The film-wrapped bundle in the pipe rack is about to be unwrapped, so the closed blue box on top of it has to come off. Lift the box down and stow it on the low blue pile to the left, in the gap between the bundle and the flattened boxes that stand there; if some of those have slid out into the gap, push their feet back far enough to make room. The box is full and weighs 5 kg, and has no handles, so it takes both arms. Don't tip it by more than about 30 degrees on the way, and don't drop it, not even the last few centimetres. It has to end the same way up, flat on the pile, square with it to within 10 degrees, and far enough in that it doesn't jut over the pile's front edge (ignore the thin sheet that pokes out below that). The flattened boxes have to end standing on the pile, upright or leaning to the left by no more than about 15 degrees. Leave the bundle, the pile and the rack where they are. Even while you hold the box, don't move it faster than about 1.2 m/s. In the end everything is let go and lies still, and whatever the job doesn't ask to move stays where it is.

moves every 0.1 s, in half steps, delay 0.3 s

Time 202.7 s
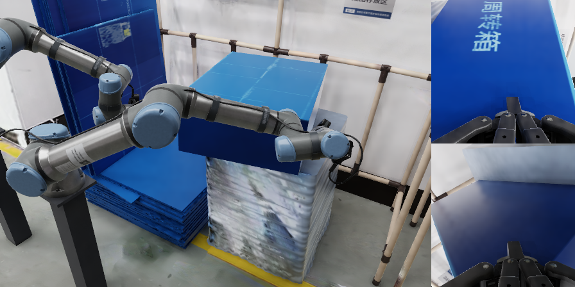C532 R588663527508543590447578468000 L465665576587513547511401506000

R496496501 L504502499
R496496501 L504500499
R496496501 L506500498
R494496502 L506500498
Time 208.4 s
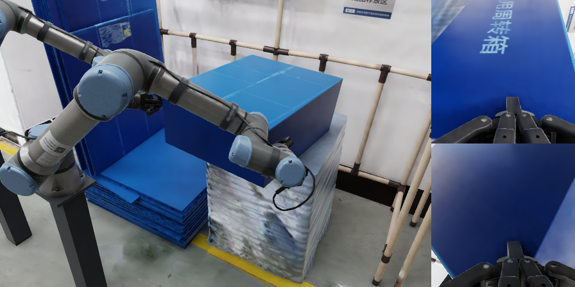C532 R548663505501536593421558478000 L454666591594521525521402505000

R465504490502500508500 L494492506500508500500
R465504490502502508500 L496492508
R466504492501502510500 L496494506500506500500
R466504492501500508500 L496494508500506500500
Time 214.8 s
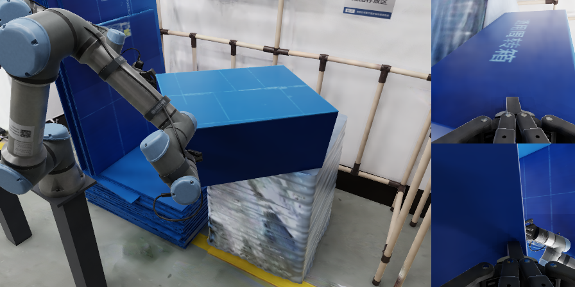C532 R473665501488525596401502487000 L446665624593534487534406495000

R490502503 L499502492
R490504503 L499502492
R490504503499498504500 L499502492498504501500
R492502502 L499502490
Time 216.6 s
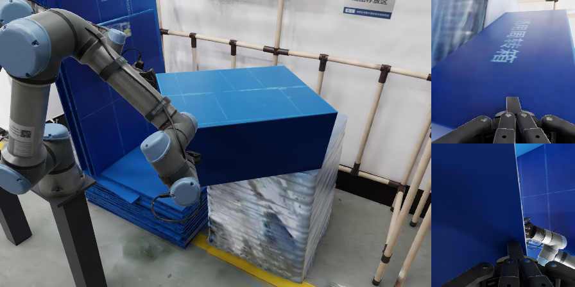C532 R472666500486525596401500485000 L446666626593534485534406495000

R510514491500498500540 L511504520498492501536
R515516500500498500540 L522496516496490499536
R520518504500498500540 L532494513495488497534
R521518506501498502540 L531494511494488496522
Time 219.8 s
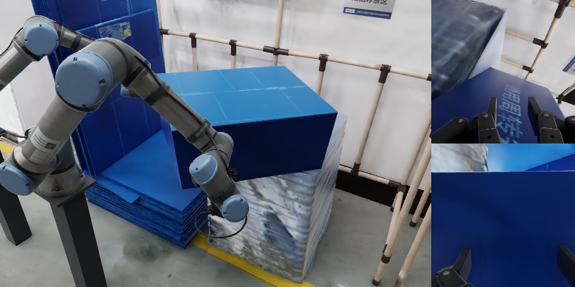C532 R497686503478528593403500477087 L475681646596516521508407535035

R514514504 L511518509494494496500
R514514504 L509518510494496494500
R516516503 L509520510493496492500
R521522506499500498500 L513528513489496491500
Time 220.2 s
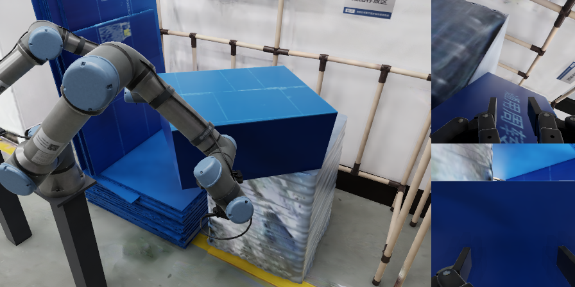C532 R501689504478529593403501477087 L478686648596513524503408540035

R523520505 L513528513489494491500
R523520505 L514528510491494490500
R521520506 L512526511491494492500
R521520506 L513526508491496492500
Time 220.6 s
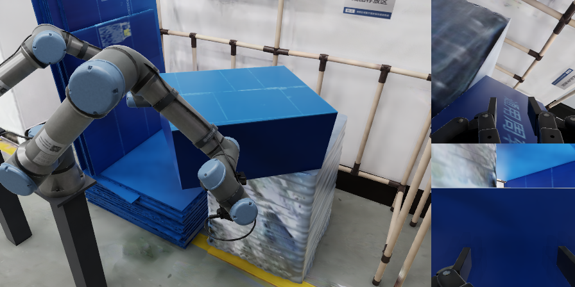C532 R504691505478529593403502477087 L480690650596510526497411545035

R521520506498500501500 L513528506489498491500
R523522505 L512530505488500489500
R523524505 L510530505488498489500
R523524505499500498500 L512530505488498489500
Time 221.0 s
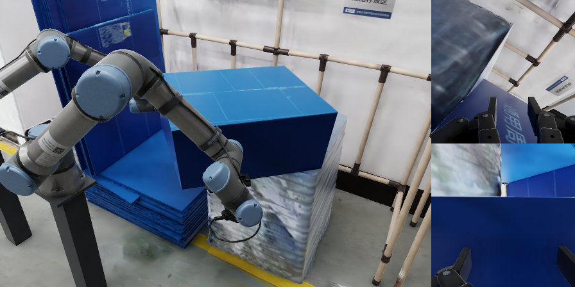C532 R508694506478529593403502477087 L482694651595507529491414550035

R518518505 L508524506491498492500
R518518505 L510524499491502492500
R521522506 L510526497491502490500
R525526507 L513530496488502489500
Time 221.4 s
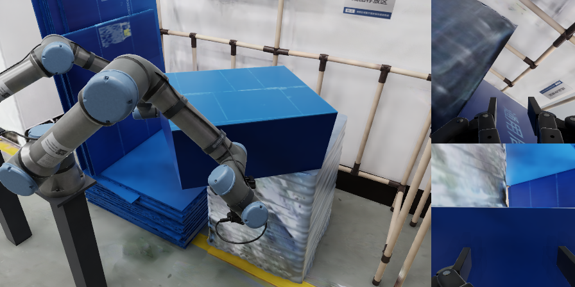C532 R513698507479530593403502477087 L484700652596503529485419556035

R525526507 L511530496486502490500
R525524505498502501500 L513530494486504490500
R514518504 L507520496491504492500
R514518504 L508516493494504494500
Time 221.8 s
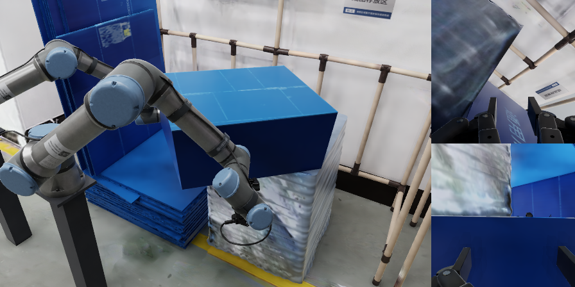C532 R517701508479530593403503477087 L486705652596499528481423562035

R516520505 L509516489492504494500
R523526507 L513526487487506492500
R523526507 L512524484486508490500
R523526507498500501500 L512524486488508489500
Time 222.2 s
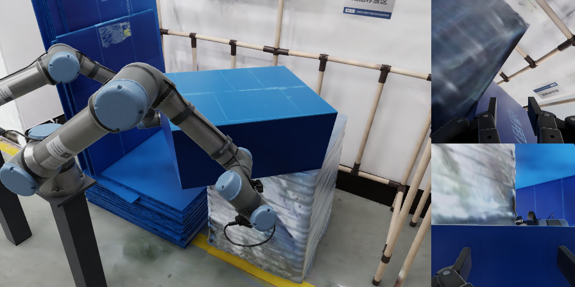C532 R520704509480531593403503478087 L487708651596496526479428567035

R523526507 L512522484489508491500
R522526510 L513520483489508493500
R522526510500502500500 L514518479489510493500
R522526510 L515516481489510493500
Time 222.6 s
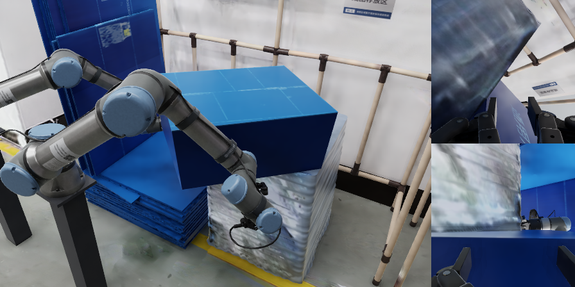C532 R524707510480532593403503478087 L490713648597493522478435573035

R522526510 L512516479489510491500
R523524512 L513514481489510493500
R523522513501502502500 L512512479489510493500
R522522516 L515508481489512493500
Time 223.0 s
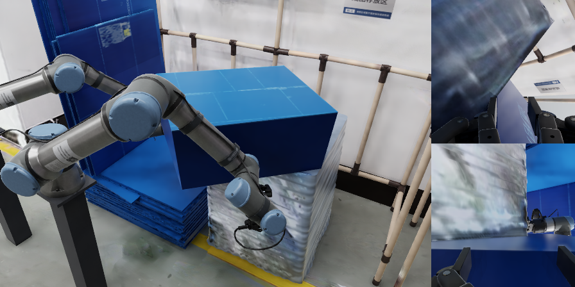C532 R529711512480532593402503478087 L492716644598490517480441579035

R522522516 L514510479489512493500
R522522516500502500500 L515508481489512493500
R523518518501504502500 L514504485489510493500
R519514521503504501500 L514500485489510493500
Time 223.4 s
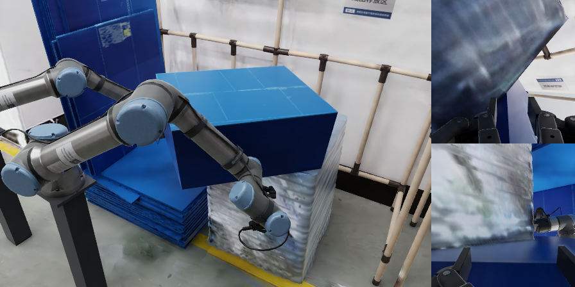C532 R533715514481532593402502479087 L494718641598486511483448584035

R519510521 L515498487490510495500
R516510518504502501500 L513498487492510494500
R516510516 L511498488492510496500
R513510515 L510500491494508496500
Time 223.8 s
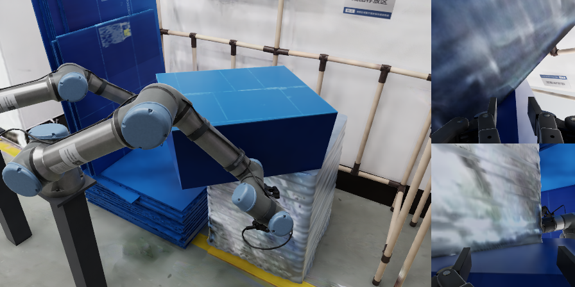C532 R537717518483531593402502481087 L497719638598482506487454588035

R511508513 L509498495495506497500
R508506512502502499500 L508498499495504497500
R506504511 L506492500495504497500
R506502511504502501500 L506492500495504497500
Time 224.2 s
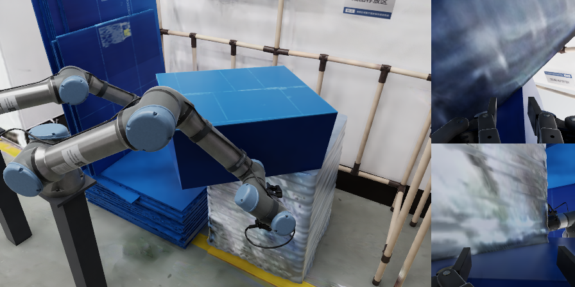C532 R540718521483530594402502482087 L499718636598480501491459591035

R504504511 L507492502497504497500
R506502511 L507494502497504497500
R503504510503502501500 L505494503497504497500
R504504507 L504496501
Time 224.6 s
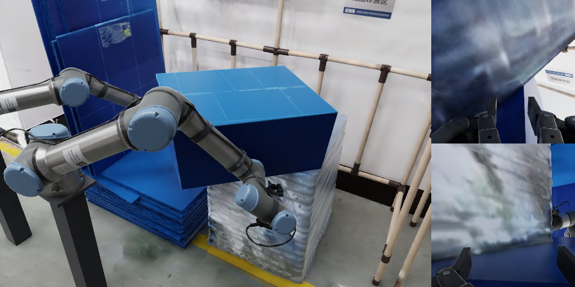C532 R541717523484528595402503483087 L500717635598478499492462592035

R502504508 L505494503497504497500
R502504508 L505496503
R502504506 L503496501
R502504506502502499500 L503496501499502498500
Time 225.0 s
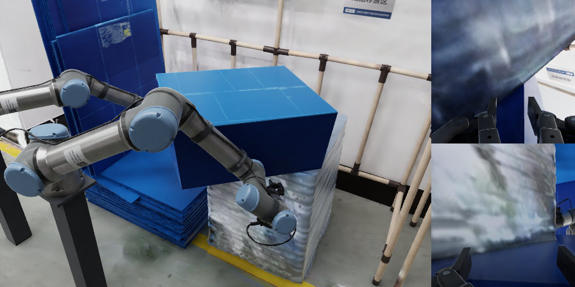C532 R543717524485527595401503484087 L502716635597477497494463593035

R501504504
R502504506 L503496501497502499500
R501504504 L501498504
R502504506 L503496503497502499500
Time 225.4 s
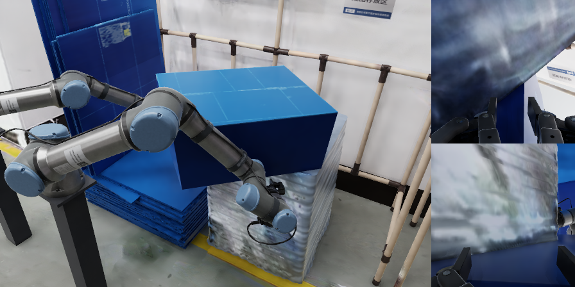C532 R543717525486526595401504484087 L502715635597475496495464593035

R501504504503500501500 L503496503
R502504506 L503498501497502499500
R501504504 L503498501
R501504504 L503498501497502499500
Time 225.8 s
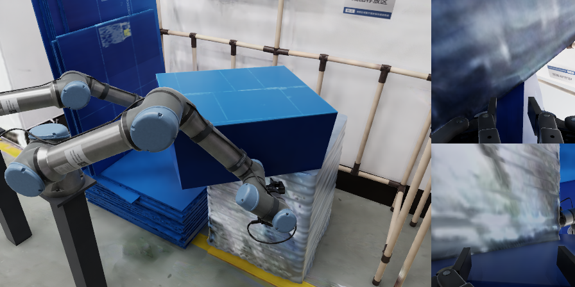C532 R544716526486526596401504484087 L503714635597475495496466594035

R501504504 L503498501
R501506504 L502498499
R501506502
R500506500
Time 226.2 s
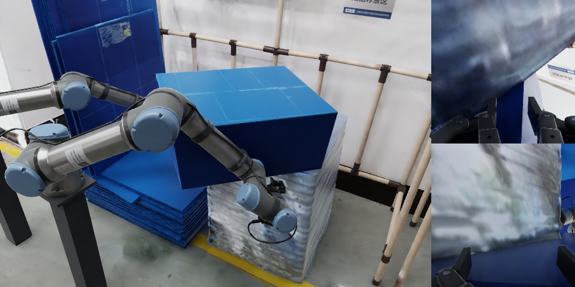C532 R544716527486525596401504484087 L503714635596474494497467594035

R498504501
R498506501
R498504501
hold
hold
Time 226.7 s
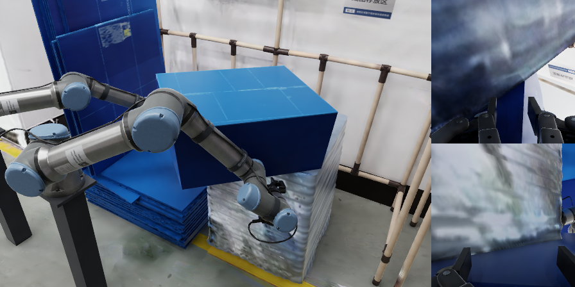C532 R544717527486525596401503484087 L504713635596474494497467594035

hold
R500496500 L498496501
R501490502 L498492501
R501486502 L499486498
R501482502 L503478495
R500484500 L504478492
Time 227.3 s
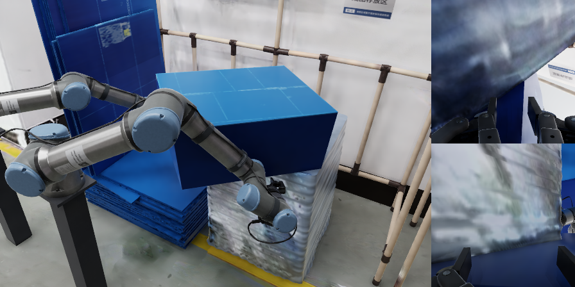C532 R544717527486525596401503484087 L503714635596474494497467594035

R501486502 L503478491
R503488501 L505478490
R503490503 L505478490
R503488503 L506478492
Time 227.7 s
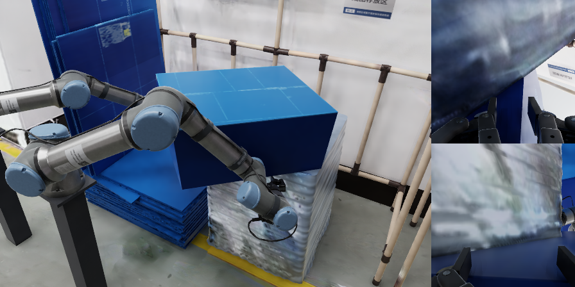C532 R544715528486525596401503484087 L503711635596474494497467594035

R504486505 L504472494
R504486505 L505472496
R506484504 L505466496
R506482504 L507460496
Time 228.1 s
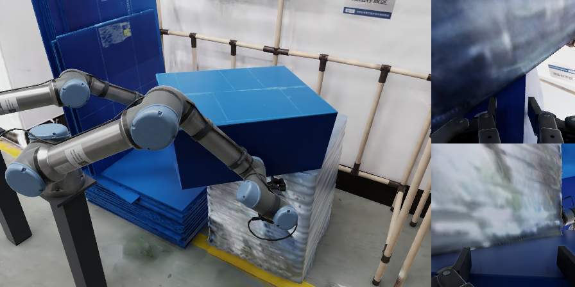C532 R544714528486525596401502485087 L504710634597475494497468595035

R505478503 L506456494
R505476503 L506456494
R505474503 L506458494
R505474503 L507458496
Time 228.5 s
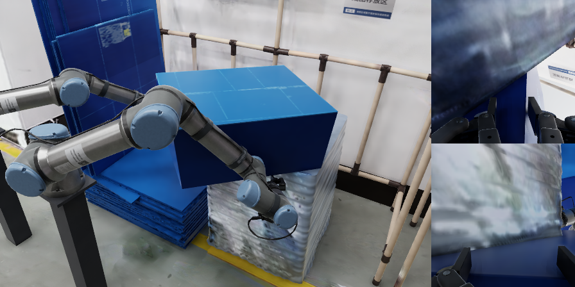C532 R544713528485525596401502484087 L504710634597476495497468595035

R505472503 L507456496
R503474503 L504456494
R503474501 L504456494
R503476501 L504458494
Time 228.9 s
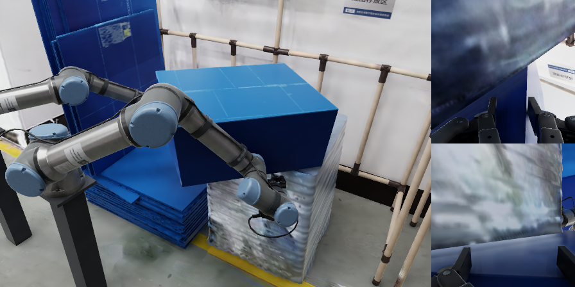C532 R544711528485525596401502484087 L504707634597476495497468595035

R505480503 L507462496503502495500
R505484503 L507466496
R505488503 L507468496
R505488503 L504474494
